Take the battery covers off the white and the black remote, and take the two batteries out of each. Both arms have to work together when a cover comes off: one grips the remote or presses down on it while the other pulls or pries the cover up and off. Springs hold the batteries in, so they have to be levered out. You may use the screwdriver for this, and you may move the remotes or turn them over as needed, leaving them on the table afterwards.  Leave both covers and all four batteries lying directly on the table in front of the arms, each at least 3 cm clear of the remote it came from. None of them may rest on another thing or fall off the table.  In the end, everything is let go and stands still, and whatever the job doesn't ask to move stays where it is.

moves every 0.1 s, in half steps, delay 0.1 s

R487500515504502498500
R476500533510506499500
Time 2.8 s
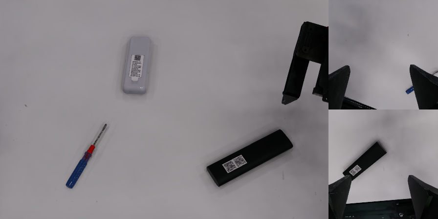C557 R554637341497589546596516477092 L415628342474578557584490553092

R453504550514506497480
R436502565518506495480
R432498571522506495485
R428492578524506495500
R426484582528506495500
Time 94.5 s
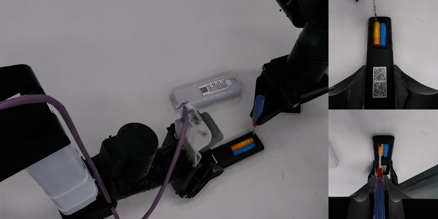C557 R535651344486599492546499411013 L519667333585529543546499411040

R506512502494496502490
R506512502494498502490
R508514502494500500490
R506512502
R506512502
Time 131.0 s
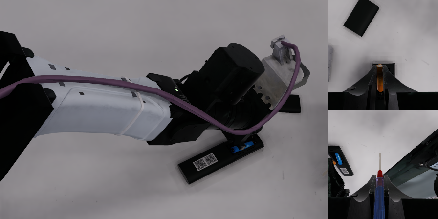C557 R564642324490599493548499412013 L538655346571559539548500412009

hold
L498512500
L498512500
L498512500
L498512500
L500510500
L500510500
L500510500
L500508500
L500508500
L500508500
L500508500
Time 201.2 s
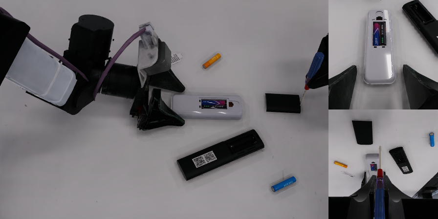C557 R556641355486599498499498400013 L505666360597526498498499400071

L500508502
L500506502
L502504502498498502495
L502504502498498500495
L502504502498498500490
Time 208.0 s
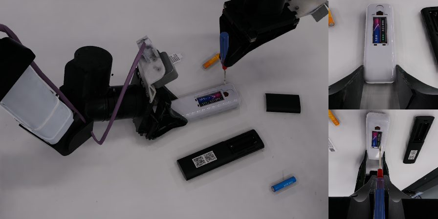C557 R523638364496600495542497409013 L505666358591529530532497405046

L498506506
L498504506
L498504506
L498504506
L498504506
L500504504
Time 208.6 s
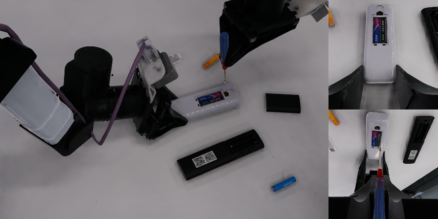C557 R523638364496600495542497409013 L505666359591529530532498405046

L500504502
L500504502
L498504502
L498504502
L498504500
hold
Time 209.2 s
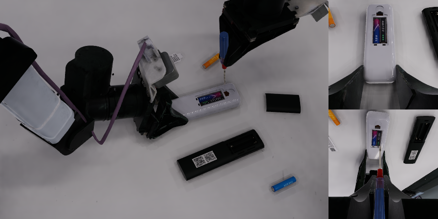C557 R522638364496600495542497409013 L505666359591529530532498405046

R494500502499498510490
R486500505499496518490
R478504509498496532490
R473504511498494542490
R477506513495496550490
R477500515497496554490
R477498515499496556490
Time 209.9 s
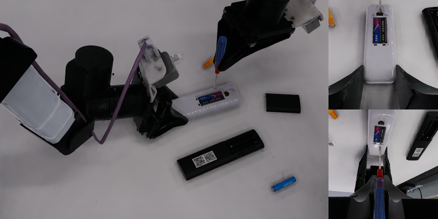C557 R520643365478597490543500410013 L505666359591529530532498405046

R477498513499496554490
R481500509498496546490
R485498509498498536490
R488500507497498528490
R492506504495500518490
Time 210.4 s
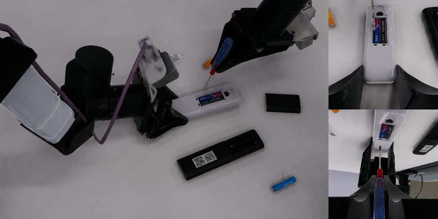C557 R519645366459590488543507410013 L505666359591529530532498405046

R494512502491500512490
R498520500490502507490
R500522498490502505490
R500522500490502505490
R500520500490502505490
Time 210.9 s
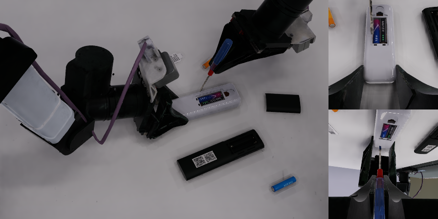C557 R518646366457589486543507410013 L505666359591529530532498405046

R500518502492502506490
R500514502492502506490
R500510500494502506490
R498508500494502506490
R498508500494502506490
R498508500494502506490
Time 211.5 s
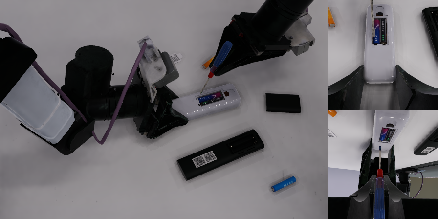C557 R518647366457589485543506410013 L505666359591529530532498405046

R500508500494502506490
R500506500
hold
hold
hold
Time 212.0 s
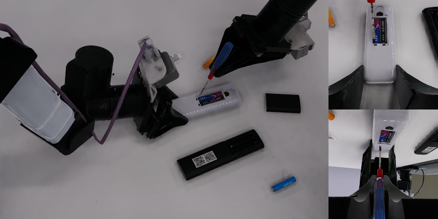C557 R518649366454587483542504409013 L505666359591529530532498405046

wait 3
R502500500
hold
R504500500
R506502502500502498490
R508502502
R508502502
R510504503
R508504502
R506502502
R506502500
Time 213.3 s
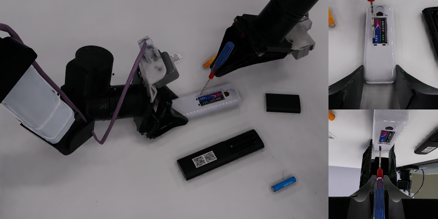C557 R519649366454587483541504409013 L505666359591529530532498405046

R504502500
R504502500
R504502502
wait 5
R502502500
R502502500498500500490
R502504500
R502504500
R500508500496500500490
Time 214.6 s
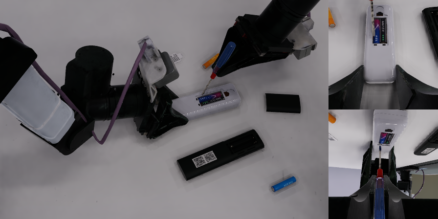C557 R520649366455588483541504409013 L505666359591529530532498405046

R500508498
R500510498
R500508498496500500490
R500510498
R500512498494500500490
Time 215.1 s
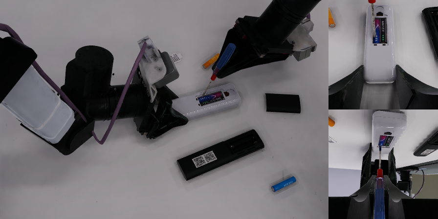C557 R520650366455587482541503409013 L505666359591529530532498405046

R500512498
R500512498
R500500500500500500490
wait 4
R498500500
R494500498
R490500497500498500490
R488500495500496500490
R486500495
R486500497
R484500497502496500490
R484500495
R482500495
R482500495500494500490
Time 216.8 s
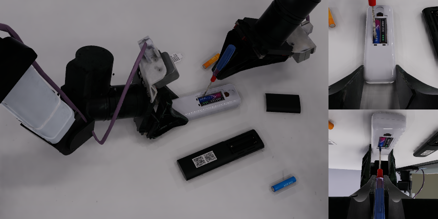C557 R520651366455587481541502409013 L505666359591529530532498405046

R482500495
R484500497
R486500497
R488500497500496498490
R488502497500498496490
R492504498501500490490
R498506498501502486490
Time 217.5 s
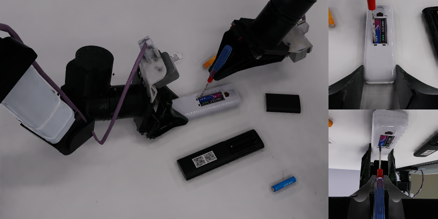C557 R518651366456588481543502410013 L505666359591529530532499405046

R504506500503506480490
R504508498503506474490
R502508498508506466490
R502508496510506458490
R500506496512506459490
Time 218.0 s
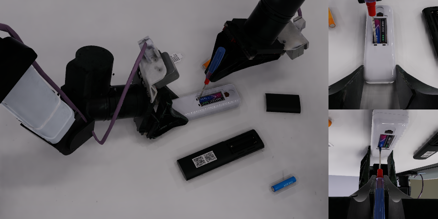C557 R516652365465592483544500410013 L505666359591529530532499405046

R500502494512506459490
R500502494510504468490
R500500496507504476490
R506500496505506484490
R508498498503506490490
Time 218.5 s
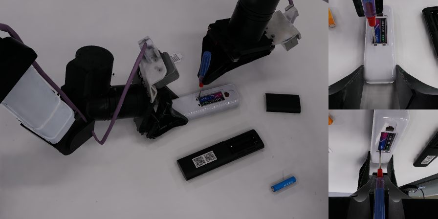C557 R514652365480597488545498411013 L505666359591529530532499405046

R510498499502506492490
R510498499502506492490
R510498499500506492490
R510498499502504492490
R510498499502504494490
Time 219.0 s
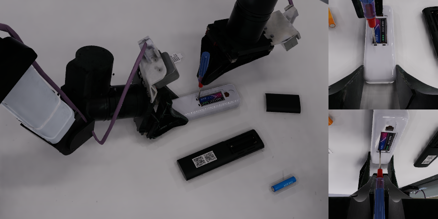C557 R514652365481597488543498410013 L505666359591529530532499405046

R510498499502502494490
R510498499
R510500499
R510500499
R510498499
